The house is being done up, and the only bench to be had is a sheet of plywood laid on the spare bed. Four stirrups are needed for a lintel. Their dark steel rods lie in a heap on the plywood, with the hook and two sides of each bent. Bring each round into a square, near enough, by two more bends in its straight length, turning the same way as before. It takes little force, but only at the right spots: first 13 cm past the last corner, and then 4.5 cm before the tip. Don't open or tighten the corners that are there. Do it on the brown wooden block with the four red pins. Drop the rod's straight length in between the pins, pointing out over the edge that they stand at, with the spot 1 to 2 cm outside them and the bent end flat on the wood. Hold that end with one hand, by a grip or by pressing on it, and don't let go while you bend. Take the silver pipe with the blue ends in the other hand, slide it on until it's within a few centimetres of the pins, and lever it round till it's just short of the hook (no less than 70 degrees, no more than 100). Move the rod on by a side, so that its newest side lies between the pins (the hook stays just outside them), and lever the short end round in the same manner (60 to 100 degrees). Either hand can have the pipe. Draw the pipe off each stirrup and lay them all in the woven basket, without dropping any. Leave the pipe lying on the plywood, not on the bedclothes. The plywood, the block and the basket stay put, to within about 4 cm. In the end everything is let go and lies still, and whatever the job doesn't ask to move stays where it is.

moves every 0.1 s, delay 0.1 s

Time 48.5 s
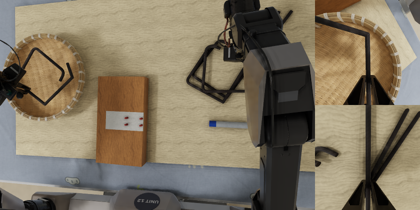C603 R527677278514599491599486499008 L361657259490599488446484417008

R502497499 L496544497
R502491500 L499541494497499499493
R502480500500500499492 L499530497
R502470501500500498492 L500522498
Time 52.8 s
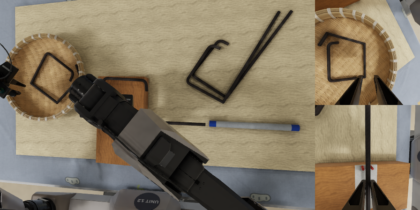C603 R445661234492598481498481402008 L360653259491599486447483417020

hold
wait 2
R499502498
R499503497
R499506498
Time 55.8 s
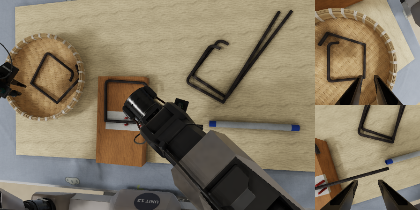C603 R486658232501600496599499485038 L363653257492599485451483415020

R542503498502466501500 L549500485500492500500
R541504498502467500500 L557500482500492499500
R540505498501467500500 L560500480500492499500
R539507498500466500500 L561500480499491500500
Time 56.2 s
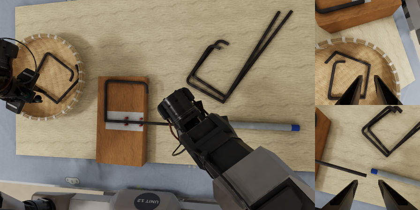C603 R500659232500600499592500539038 L384654251494598484465483408020

R539508498500467500500 L562501480499492500500
R539508497500467499500 L561502480499492500505
R539508497500467499500 L561503479499492500505
R538509497500467499500 L561504480499492500500
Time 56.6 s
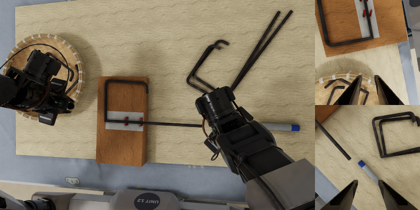C603 R514662232499600500558501581038 L408653244497598482481482403024

R538509497500468499500 L562505480499492500500
R535508497499471499500 L556507482499493501500
R532508497499473499500 L549508483499494501500
R524507498499481499500 L535507487499496501500
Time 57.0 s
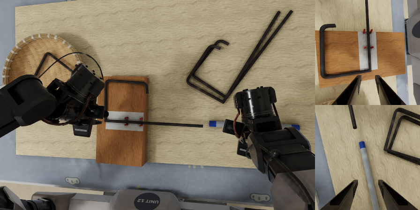C603 R525665232499600500518500598038 L428654238500598481494481402025

R518506497499489499500 L524506491500498500500
R509504497499495499500 L512504496
R505503497 L504502499
R502502498
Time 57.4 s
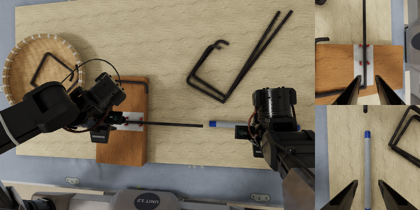C603 R530665232500600501503499600038 L436656234500598480496480402025

R502502498
R502502498
R502502498
R501502498
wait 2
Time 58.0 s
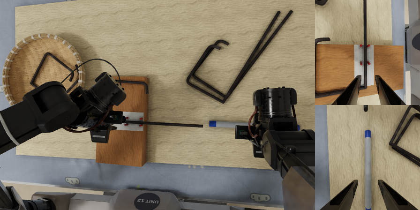C603 R531666232500600500503500600038 L436656235500598481497481402025

hold
hold
R500509501 L499508499
R500518501 L497517499
R500524499 L495522497
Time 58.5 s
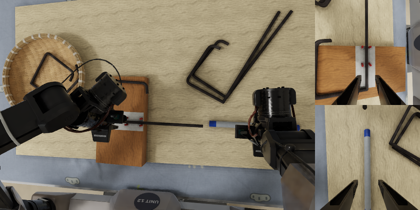C603 R531669233500600501503499600038 L437658235501598482497482402025

R499526498 L495524497
R500523498 L496521497
R500520496 L497519497
R499514497 L498513498
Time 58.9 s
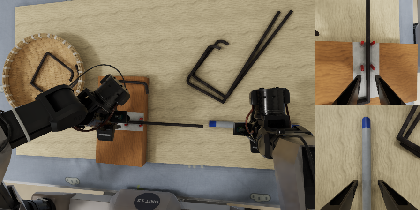C603 R531677232500600501503499600038 L436666235501598482497482402025

R499510498 L498510498
R499505499499499501462 L499506498499501501475
R500502499500499501462 L499505498499500501475
R500500500500500500476 L498504497498500501489
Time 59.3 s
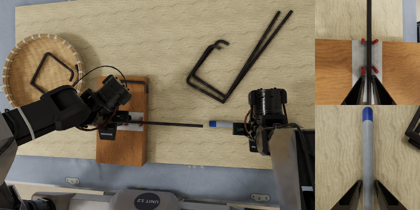C603 R531680232500600500503500600021 L436667235501598482497482402010

R500500500500500500483 L499504498499501501493
R500500500500500500483 L498504498499501501493
R500500500500500500483 L499504498499500501493
R500486500 L499503498
R500472499 L499502498
R499466503 L499502498
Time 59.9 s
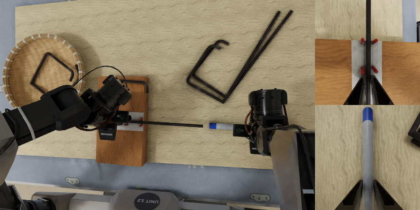C603 R531676229500600495503505600018 L436667235501598482497482402008

R499467508504501500490 L499502498
R499480506503500500490 L499502498
R500491505503500500490 L499502498
R500497503 L499502498
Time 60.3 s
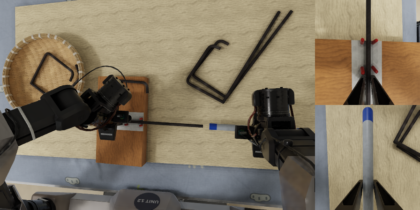C603 R531669231500600498503502600018 L436667235501598482497482402008

R499498502 L499502499
R499498502 L499501499
R499498502 L499502499
R500498502 L499502499
L499501499
